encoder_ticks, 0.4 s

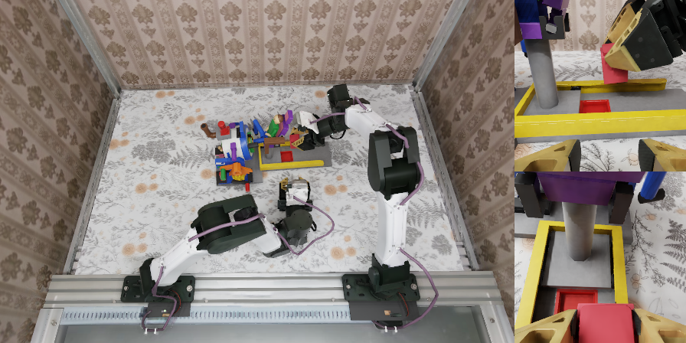R joints 10 127 97 -43 -53 -79, 444 -95 84, 3 81 -58, 99 6 13, 31. L joints -70 136 62 72 -71 -3, 299 -83 65, 100 -1 -4, -1 -100 2, 35. Camera -158 1 948, 49 3 -87, 0 -100 -3
2159,3497,3152,1557,1443,1146,31,1250,3597,2755,2868,1245,2015,35

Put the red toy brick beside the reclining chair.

2174,3509,3129,1545,1433,1156,0,1250,3597,2755,2868,1245,2015,34
